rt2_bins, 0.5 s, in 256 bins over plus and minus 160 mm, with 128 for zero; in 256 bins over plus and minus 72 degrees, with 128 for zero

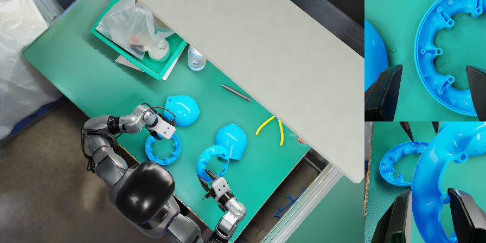R 166 -102 138, 16 91 -39, 95 -25 -19, 28. L 203 112 66, 2 -49 -87, -100 -7 2, 53. Camera 153 -15 1171, 11 9 -99, 62 -79 0

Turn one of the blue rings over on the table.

0 94 107 69 73 131 156 255 128 128 128 128 127 128 88
